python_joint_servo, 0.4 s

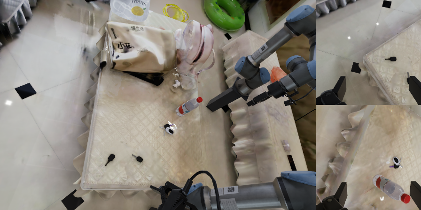R joints 8 -78 -108 -62 79 -54, 120 -57 337, 14 39 -91, 50 76 41, 88. L joints -45 -54 -109 -85 70 41, 377 635 424, 48 0 -88, -1 -100 0, 88. Camera 544 692 945, -6 -53 -84, -77 -52 38
right.servo_j([0.131, -1.362, -1.881, -1.082, 1.384, -0.935])
right.gripper.move(0.088)
left.servo_j([-0.785, -0.950, -1.909, -1.481, 1.228, 0.713])
left.gripper.move(0.088)

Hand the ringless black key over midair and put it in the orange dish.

right.servo_j([0.341, -1.422, -1.866, -1.041, 1.371, -1.109])
